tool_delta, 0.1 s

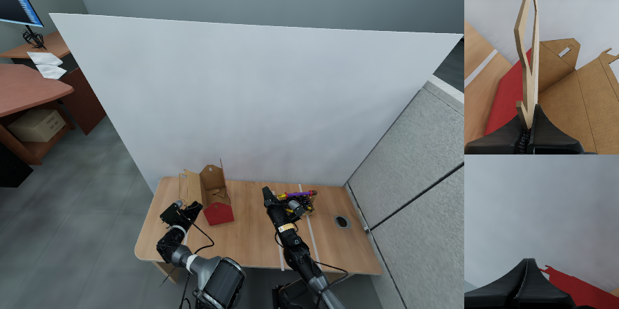R 144 590 384, -31 -11 95, 46 85 25, 0. L -138 734 401, 23 35 91, 64 -76 13, 3. Camera 924, 2 72 69, 100 -3 0

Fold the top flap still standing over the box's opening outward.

R500500500500500500500 L501494498501501497497
